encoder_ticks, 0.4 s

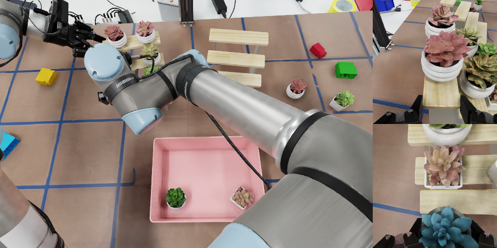R joints 127 -50 77 -133 -94 27, 560 201 119, 26 13 -96, 18 -98 -9, 62. L joints -71 -126 -79 -76 41 105, 744 283 177, 13 -76 -64, -98 -17 0, 51. Camera 165 -18 802, 41 3 -91, -1 -100 -4
3498,1474,2924,530,983,2359,62,1245,612,1149,1184,2514,3243,51

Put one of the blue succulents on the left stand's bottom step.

3499,1481,2918,529,982,2362,22,1245,612,1149,1184,2514,3243,11
